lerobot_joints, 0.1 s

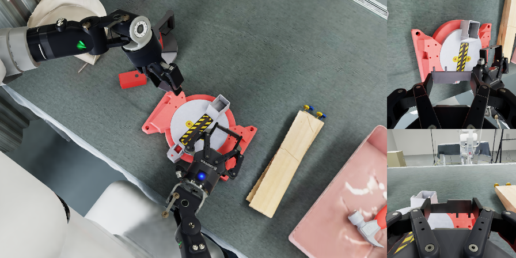R joints -10 -9 54 -78 54 42 -16, 435 -81 83, 99 8 -15, 7 -100 -6, 64. L joints -53 27 -60 -80 3 38 -71, 428 90 159, -4 -45 -89, -2 -89 45, 65. Camera 138 -179 1102, 24 16 -96, 56 -83 0
{"right_j1.pos": -9.6, "right_j2.pos": -8.8, "right_j3.pos": 54.5, "right_j4.pos": -78.3, "right_j5.pos": 53.7, "right_j6.pos": 42.4, "right_j7.pos": -16.2, "right_grip.pos": 72, "left_j1.pos": -53.5, "left_j2.pos": 27.1, "left_j3.pos": -59.9, "left_j4.pos": -80.0, "left_j5.pos": 2.9, "left_j6.pos": 38.2, "left_j7.pos": -71.4, "left_grip.pos": 73}

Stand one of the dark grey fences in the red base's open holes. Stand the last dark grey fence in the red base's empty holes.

{"right_j1.pos": -9.3, "right_j2.pos": -6.4, "right_j3.pos": 54.6, "right_j4.pos": -73.4, "right_j5.pos": 55.4, "right_j6.pos": 43.1, "right_j7.pos": -21.1, "right_grip.pos": 69, "left_j1.pos": -53.5, "left_j2.pos": 27.1, "left_j3.pos": -59.9, "left_j4.pos": -80.0, "left_j5.pos": 2.9, "left_j6.pos": 38.2, "left_j7.pos": -71.4, "left_grip.pos": 69}
